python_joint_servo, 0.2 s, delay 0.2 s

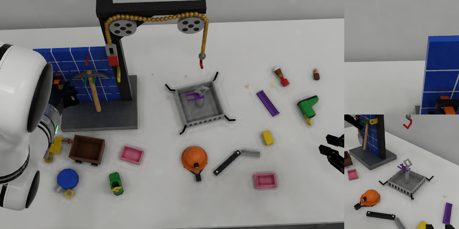R joints -11 79 71 89 -63 40 -90, 305 -240 143, 55 59 -59, 73 -68 0, 18. L joints -91 -103 62 -91 1 57 -21, 461 250 118, 73 0 -68, 0 -100 0, 17. Camera 102 53 794, 39 -2 -92, -6 -100 0
right.servo_j([-0.200, 1.382, 1.236, 1.551, -1.107, 0.702, -1.578])
right.gripper.move(0.018)
left.servo_j([-1.586, -1.806, 1.075, -1.595, 0.011, 0.995, -0.364])
left.gripper.move(0.017)

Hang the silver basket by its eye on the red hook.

left.servo_j([-1.645, -1.777, 1.067, -1.792, 0.012, 1.126, -0.369])
left.gripper.move(0.016)
